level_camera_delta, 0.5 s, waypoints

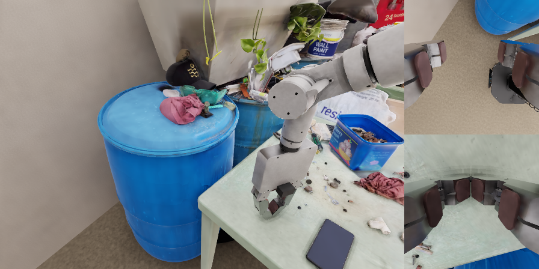R 216 574 378, 0 100 1, -95 1 -31, 12. L -511 307 212, 2 96 30, 100 -2 0, 102. Base. Camera 578, 0 56 83, 100 0 0

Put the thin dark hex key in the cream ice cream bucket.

R481500501500501500499 L500500500500500500500 B500500500
